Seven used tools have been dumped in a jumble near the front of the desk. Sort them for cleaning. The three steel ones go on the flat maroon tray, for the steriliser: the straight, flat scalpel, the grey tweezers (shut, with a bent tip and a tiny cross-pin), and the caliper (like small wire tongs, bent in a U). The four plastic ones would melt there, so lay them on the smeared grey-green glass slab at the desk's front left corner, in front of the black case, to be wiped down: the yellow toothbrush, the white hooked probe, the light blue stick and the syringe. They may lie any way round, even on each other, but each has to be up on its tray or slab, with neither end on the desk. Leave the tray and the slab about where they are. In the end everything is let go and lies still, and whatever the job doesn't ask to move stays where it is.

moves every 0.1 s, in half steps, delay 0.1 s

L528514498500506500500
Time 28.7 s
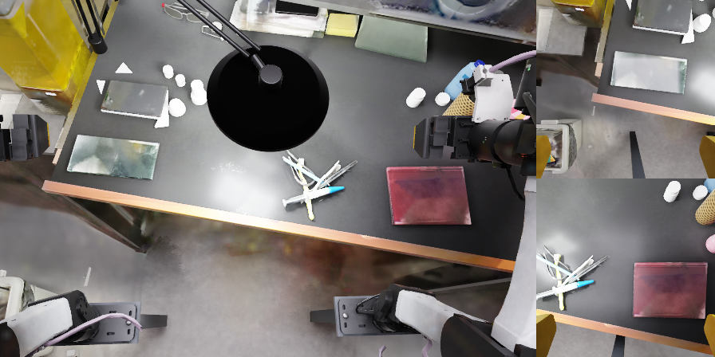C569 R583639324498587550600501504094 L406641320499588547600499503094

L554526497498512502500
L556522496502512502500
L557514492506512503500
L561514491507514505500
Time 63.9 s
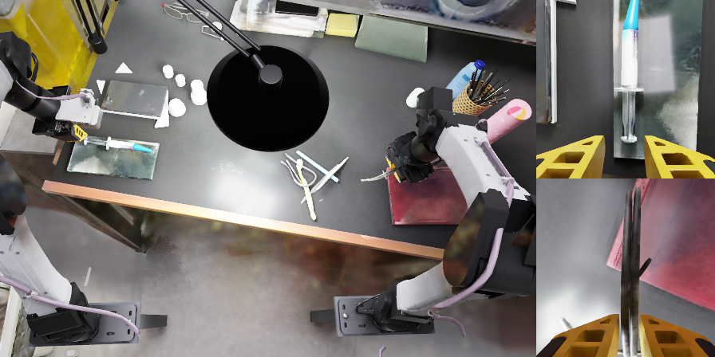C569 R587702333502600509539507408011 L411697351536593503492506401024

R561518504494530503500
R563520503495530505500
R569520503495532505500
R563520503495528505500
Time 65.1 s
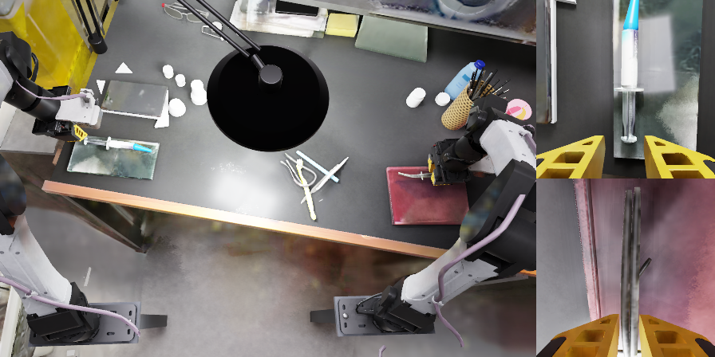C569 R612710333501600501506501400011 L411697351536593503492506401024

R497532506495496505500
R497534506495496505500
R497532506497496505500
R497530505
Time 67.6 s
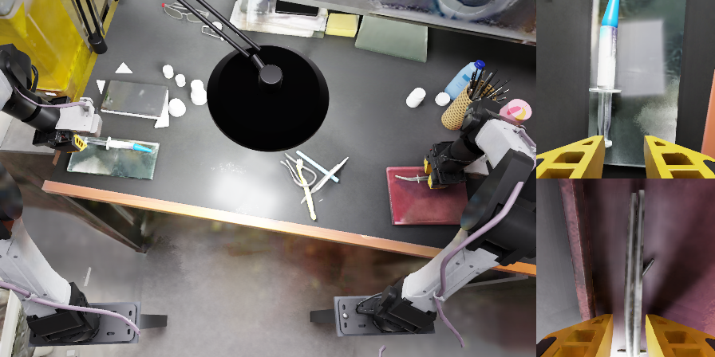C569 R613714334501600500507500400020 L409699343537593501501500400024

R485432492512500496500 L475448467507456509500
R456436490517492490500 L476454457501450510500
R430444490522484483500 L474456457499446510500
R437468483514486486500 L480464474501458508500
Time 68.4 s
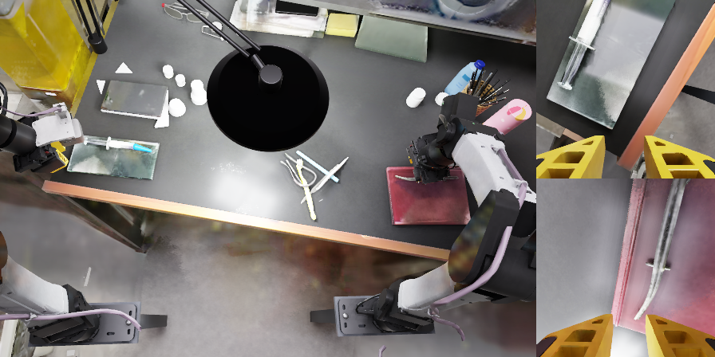C569 R595704336511597520525517405020 L404691331529595512540499408024

R436498475517490477500 L475462463503458508500
R440500474515490478500 L475468465501460508500
R442500474517490479500 L477468467501460508500
R440500474519492479500 L477470469501458506500
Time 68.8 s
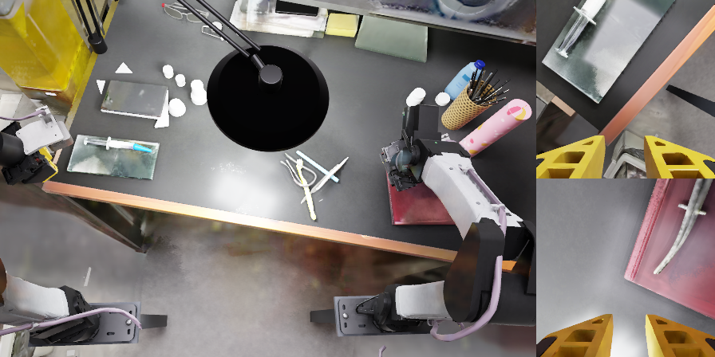C569 R582704335516593533538525411020 L401688325525595516557499418024

R444500473520492481500 L479472469501460506500
R444502475522492481500 L479470465499458506500
R444502475526492480500 L478468461499456506500
R454502476522494483500 L479470465499460506500
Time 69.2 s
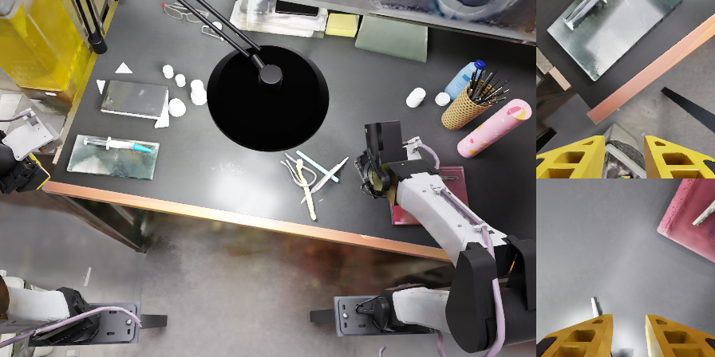C569 R568704334518586547551533421020 L397685320521596519572499430024

R458502476522496485500 L478468455499462504500
R463500479522496487500 L477470451497464505500
R463500479520496487500 L477470451499466504500
R477500481517500490500 L481472462499472506500
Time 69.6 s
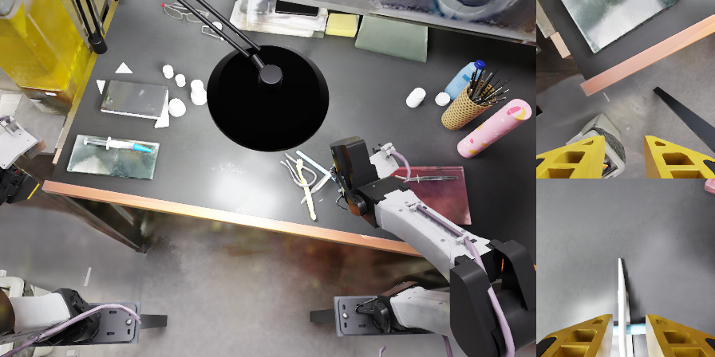C569 R557704333517580557559538429020 L395682314517596520582497443024

R490508483511504490500 L488480475501482506500
R500518484505504489500 L494488487501490506500
R504526483501504490500 L497490490501494506500
R507530481499504490500 L497490492501494506500
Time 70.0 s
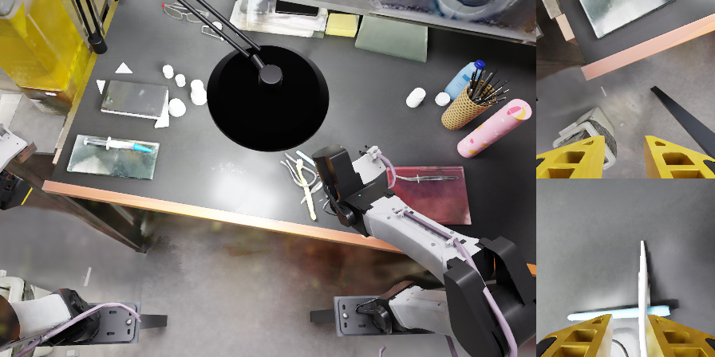C569 R551704333516576563562542434020 L393680311515597521586497449024

R507528481499504490500 L497490492503496506500
R507526481499504490500 L497490492503496504500
R508524483499504492500 L497490494
R508522483501504492500 L498494498
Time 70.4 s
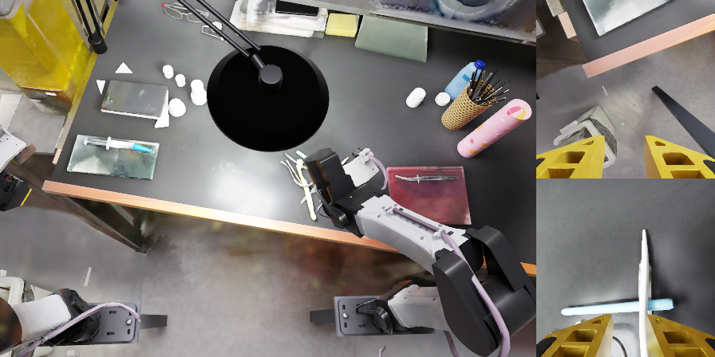C569 R549707333517576563564540435020 L393679310514597522587499451024

R512520484501504492500
R518518481499504492500
R522514483499506492500
R520512483499506494500
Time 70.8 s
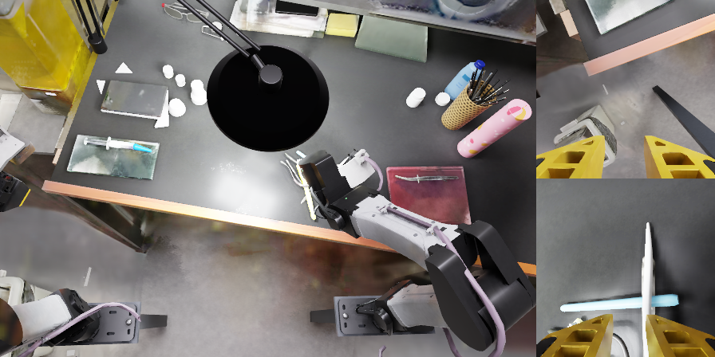C569 R548708333517575564565540435020 L393679310513597522587499451024

R520512483499506494500
R520512483499506494500
R514508488499504496500
R509502495
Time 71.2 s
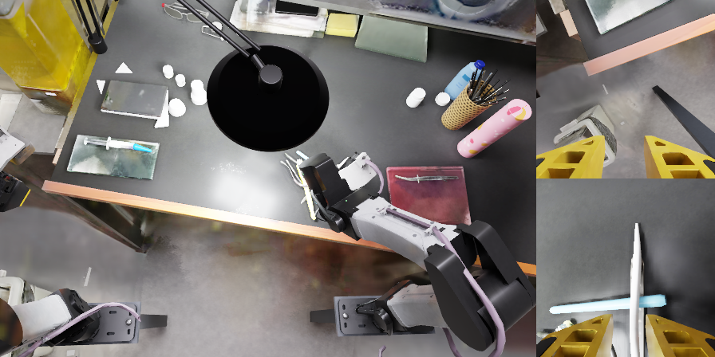C569 R550709332519576563565538434020 L393679310513597522587499451024

R504498497
hold
hold
hold
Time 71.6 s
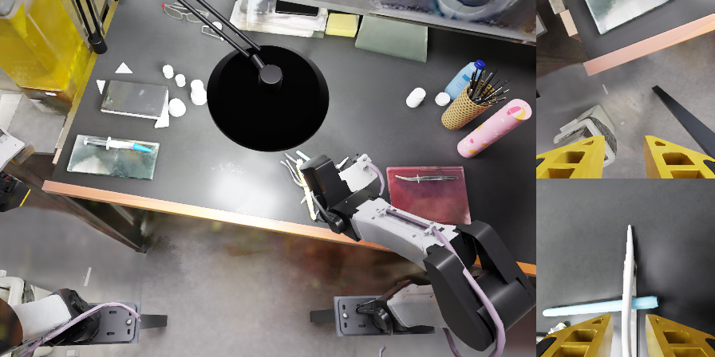C569 R550710331521575562565537434020 L393679310513597522587499451024

R494500501500498500500
R488504502498494498500
R488510504496496499500
R489516508494496497500
R489520510492496497500
R486518514494496499500
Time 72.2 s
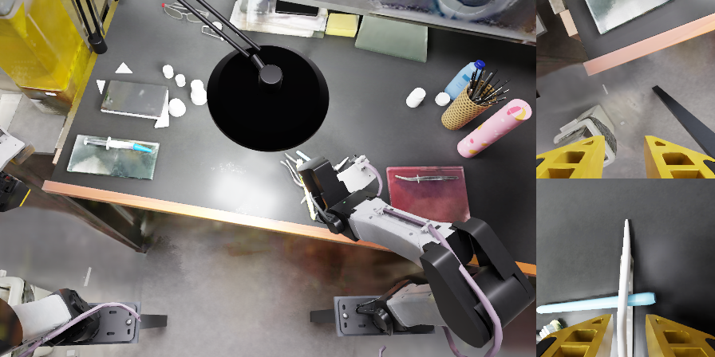C569 R550712330521576561566535433020 L393679310513597522587499451024

R480514519496498501500
R479512521496498503500
R478508519
R484510514
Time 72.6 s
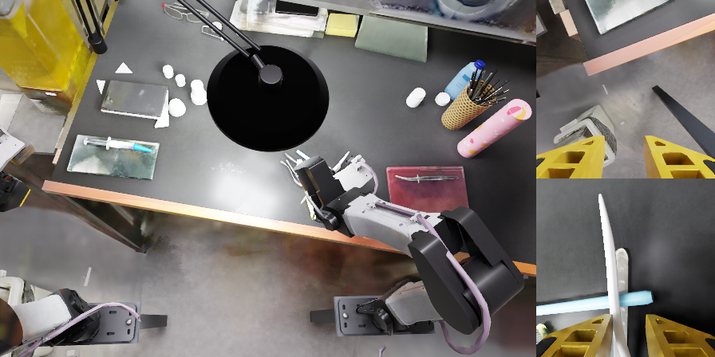C569 R550715331523577559566532432020 L393679310513597522587499451024

R486508512
R486504512
R485502510499496504495
R485502510499496504495
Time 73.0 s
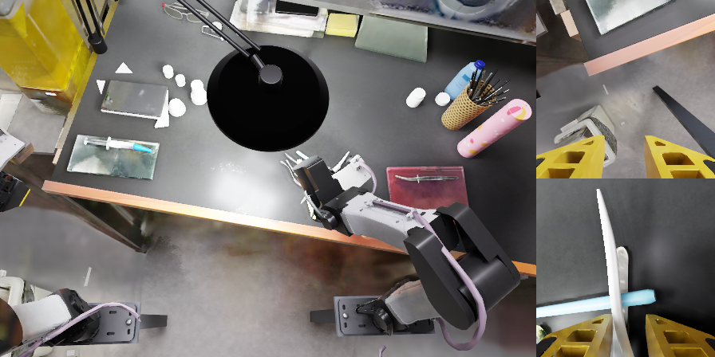C569 R549716331523578559567532432018 L393679310513597522587499451024

R487500510498498502494
R489498510498498502495
R493496505500498502495
R498500500498498500495
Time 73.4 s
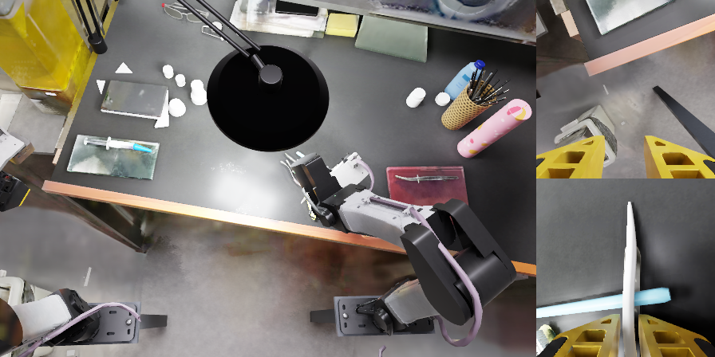C569 R548716333521578559566533433008 L393679310513597522587499451024

R502500498498500500495
R502500498498500500495
R502500498498500500495
R500500498500500500495
R500488500504500501507
R500476502506500501500
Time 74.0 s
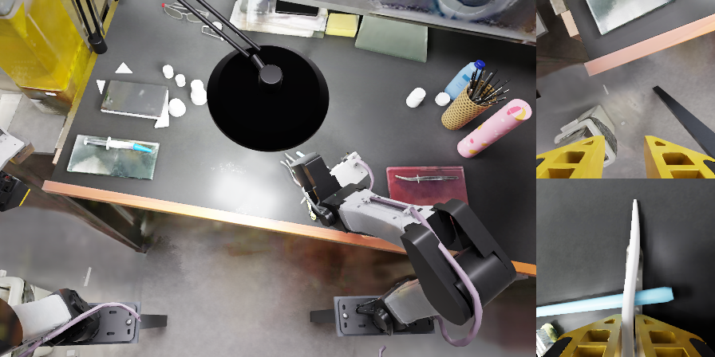C569 R547716333521578559566533433006 L393679310513597522587499451024

R500462502510500503500
R500448502515500504500
R505428493517500504500
R514416482514500502500
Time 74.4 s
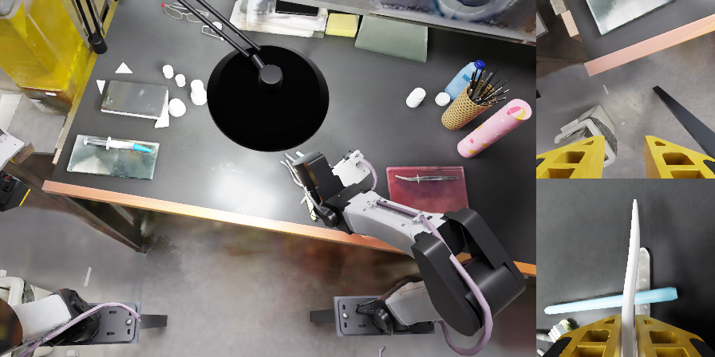C569 R547709332519577561566537434007 L393679310513597522587499451024

R512436486512500502500
R508462497512502500500
R508490497506502497500
R508496497503502495500
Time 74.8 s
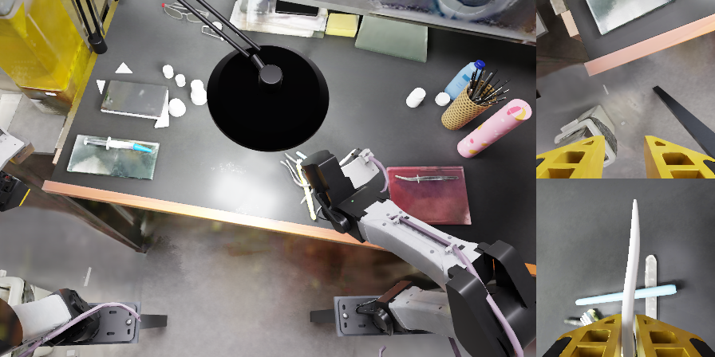C569 R548702331516575565565541436007 L393679310513597522587499451024

R510496497503502495500
R510496497503502495500
R510496497503502495500
R508498497
R507502495
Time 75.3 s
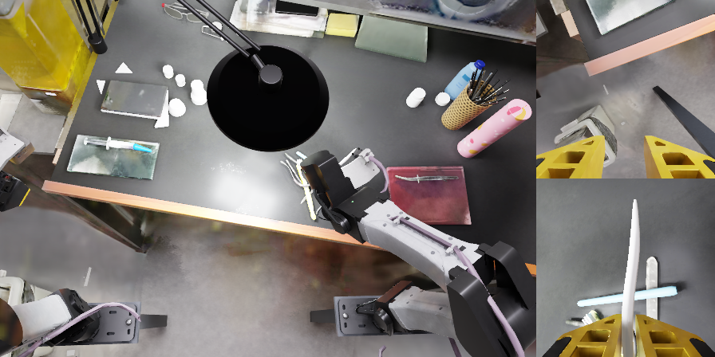C569 R548701331517574566565542437007 L393679310513597522587499451024

R505504495
R503504495
hold
hold
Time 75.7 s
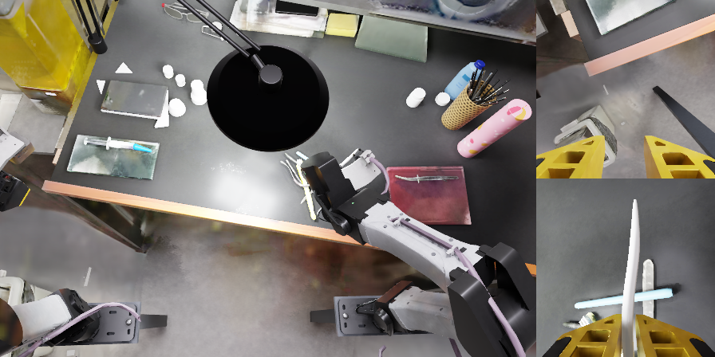C569 R549701331518573566565541436007 L393679310513597522587499451024

hold
hold
R474500485502488498500
R448500471506476497500
R446500471506476497500
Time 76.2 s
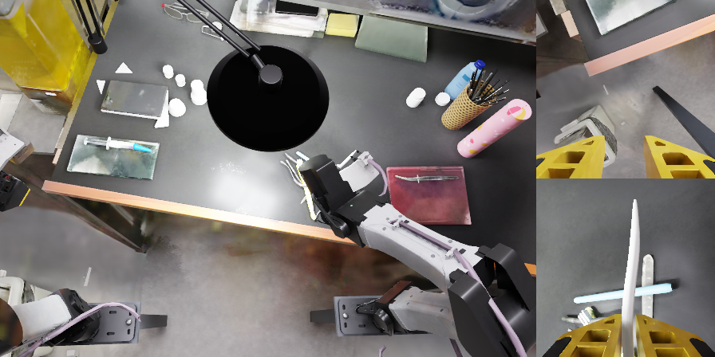C569 R545702328515573567570540441007 L393679310513597522587499451024

R444498471507474495500
R437498470509470495500
R450498477507474495500
R453498480509472493500
